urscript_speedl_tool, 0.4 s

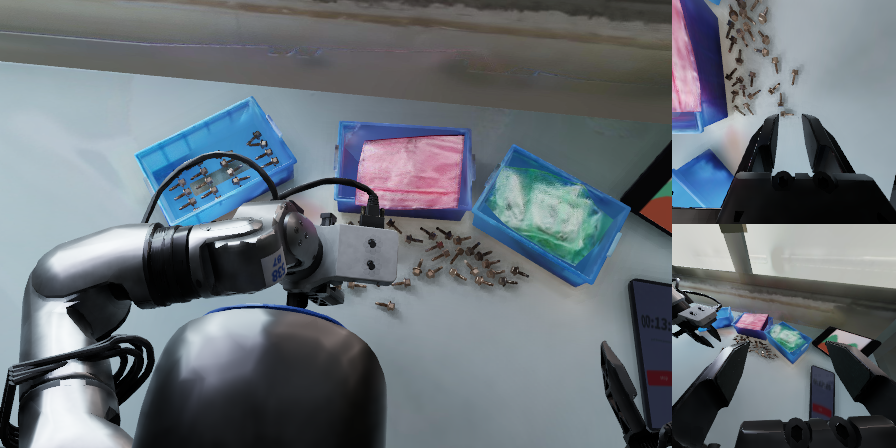R 261 676 113, -27 26 92, 96 4 27, 82. L 2 828 196, 35 94 -5, -7 -2 -100, 24. Camera 880, 0 95 30, 100 0 0

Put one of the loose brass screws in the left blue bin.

speedl(in_tool([0.000, 0.000, 0.000, 0.00, 0.00, 0.00]), a=5) # right
rq_move(0) # right
speedl(in_tool([0.000, 0.001, 0.009, -0.01, 0.00, 0.00]), a=5) # left
rq_move(183) # left
